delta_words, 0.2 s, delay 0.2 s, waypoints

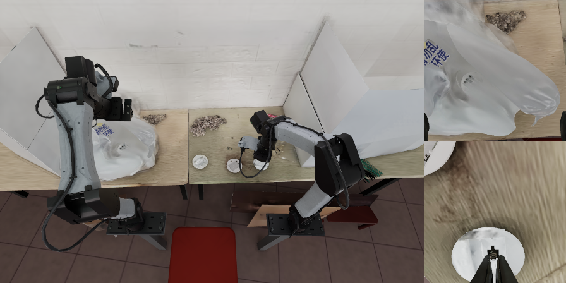R 224 822 446, -1 100 5, 30 -4 95, 6. L -300 561 460, 0 87 49, 100 -1 1, 98. Camera 867, 2 84 54, 100 -3 0

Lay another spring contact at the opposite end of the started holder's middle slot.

R right 5 down 15 near 5 tipnear 3 ccw 4 tipright 1 close 4 L right 0
